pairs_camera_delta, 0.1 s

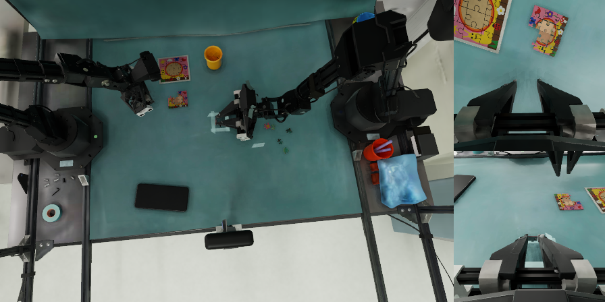R -22 -98 870, -91 14 38, -6 -97 22, 14. L -252 -174 882, 29 7 96, 43 88 -20, 30. Camera 861, -1 -21 -98

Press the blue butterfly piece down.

R: position x=+3 y=-2 z=+10 rotation rx=+0.4 ry=+0.9 rz=+0.2 grip=-3 | L: position x=+0 y=+0 z=+0 grip=+1
